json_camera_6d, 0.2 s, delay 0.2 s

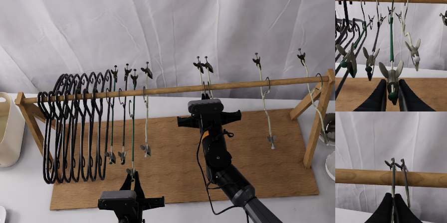R 103 -34 911, -6 -73 69, 99 -10 -3, 2. L -89 173 866, 0 -76 65, 100 -6 -7, 12. Camera 1075, -8 -56 -83
{"right": {"position": [0.103, -0.034, 0.911], "rotation": [-0.093, -0.680, -0.727, 0.994, -0.105, -0.030], "gripper": 0.002}, "left": {"position": [-0.089, 0.173, 0.866], "rotation": [-0.095, -0.652, -0.753, 0.996, -0.063, -0.071], "gripper": 0.012}}

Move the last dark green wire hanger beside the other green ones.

{"right": {"position": [0.104, -0.026, 0.904], "rotation": [-0.094, -0.681, -0.726, 0.994, -0.105, -0.030], "gripper": 0.022}, "left": {"position": [-0.090, 0.151, 0.857], "rotation": [-0.114, -0.651, -0.750, 0.993, -0.074, -0.087], "gripper": 0.000}}
